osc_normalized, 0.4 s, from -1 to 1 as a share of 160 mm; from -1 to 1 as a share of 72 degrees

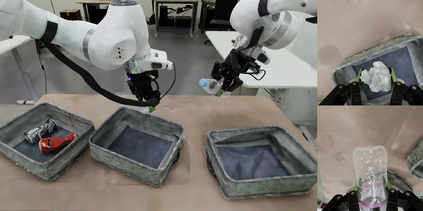R 554 -244 168, -1 40 -92, -90 -40 -16, 44. L 469 19 149, 15 -14 -98, -70 -71 -1, 50. Camera -84 -24 553, 81 0 -59, 1 -100 1

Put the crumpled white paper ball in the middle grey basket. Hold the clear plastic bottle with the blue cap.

[-0.114, 0.301, 0.094, 0.048, 0.133, -0.218, 0.91, -0.362, 0.224, -0.390, 0.000, 0.000, 0.000, 0.77]
